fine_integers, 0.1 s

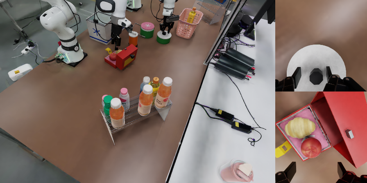R 315 -398 162, -7 -24 -97, 77 -63 10, 83. L 544 108 82, 12 -8 -99, -59 -81 0, 55. Camera 867 -1152 877, -24 54 -81, 88 47 5
31511,-39791,16216,26668,12510,-2431,8315,54361,10752,8208,29388,-9530,2134,5483

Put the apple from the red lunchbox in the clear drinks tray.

30280,-39946,12740,25676,13874,-695,8353,54242,10830,7833,29406,-9621,2139,5440
